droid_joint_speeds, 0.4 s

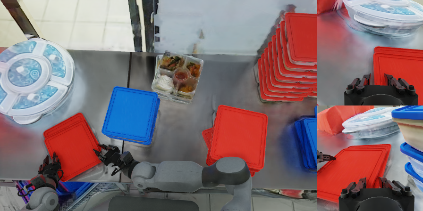R joints -3 76 -80 87 80 7 21, 434 273 20, 42 79 -45, 82 -54 -19, 31. L joints -77 28 149 -113 -82 -8 -41, 384 475 22, 73 33 -60, 52 -84 17, 35. Camera 117 -35 1261, 41 3 -91, 7 -100 0

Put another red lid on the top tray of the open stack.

[-0.02, 0.08, 0.01, -0.04, 0.00, -0.01, 0.04, 0.66, -0.14, 0.12, 0.07, -0.03, 0.10, 0.11, -0.09, 0.62]
